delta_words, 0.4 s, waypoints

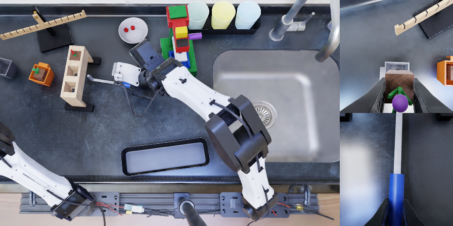R -115 847 302, -49 86 13, 16 -6 99, 16. L -536 738 360, 12 86 51, 97 2 -25, 31. Camera 885, 0 97 24, 100 0 0

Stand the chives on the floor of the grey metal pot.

R right 19 down 14 near 10 tipnear 2 ccw 1 tipright 2 close 16 L left 6 down 30 away 4 tipnear 1 cw 1 tipright 2 close 1
